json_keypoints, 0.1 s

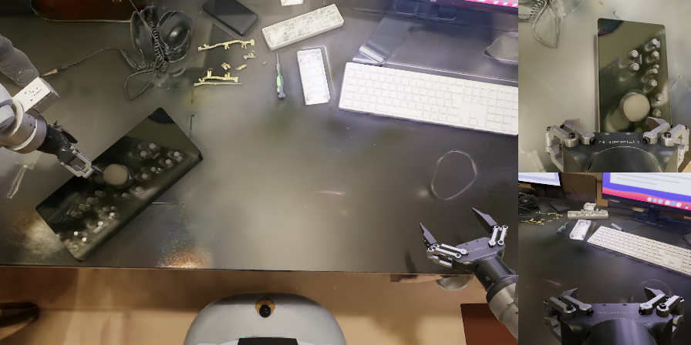R 305 -342 160, 79 20 -58, 28 -96 4, 102. L 438 378 111, 7 -19 -98, -73 -67 8, 102. Camera 144 4 962, 29 1 -96, 1 -100 -1
{"right": {"points": [210.1, -366.5, 230.0, 287.5, -283.6, 157.7, 321.7, -400.4, 163.0]}, "left": {"points": [429.4, 400.8, 228.7, 393.4, 336.8, 116.0, 482.9, 418.9, 106.6]}}

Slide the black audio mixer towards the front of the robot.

{"left": {"points": [411.5, 418.2, 230.1, 374.1, 359.4, 115.0, 468.1, 436.6, 109.4]}}
